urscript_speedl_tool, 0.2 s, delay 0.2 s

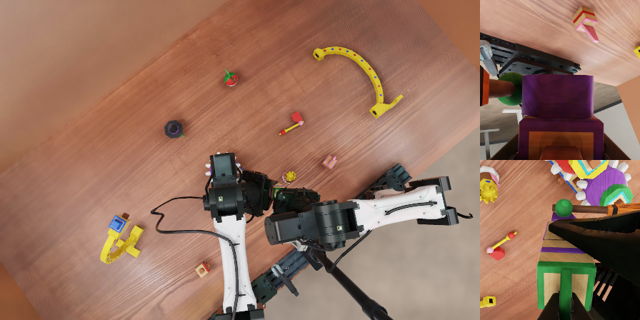R 101 978 8, -29 89 34, -95 -32 2, 5. L 84 1032 21, 67 73 13, 10 -26 96, 31. Camera 1273, 0 100 9, 100 0 0

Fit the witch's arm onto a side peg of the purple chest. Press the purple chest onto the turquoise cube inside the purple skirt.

speedl(in_tool([-0.001, -0.019, 0.023, -0.15, 0.07, 0.00]), a=5) # right
rq_move(255) # right
speedl(in_tool([-0.029, 0.008, -0.008, -0.05, -0.10, 0.02]), a=5) # left
rq_move(255) # left
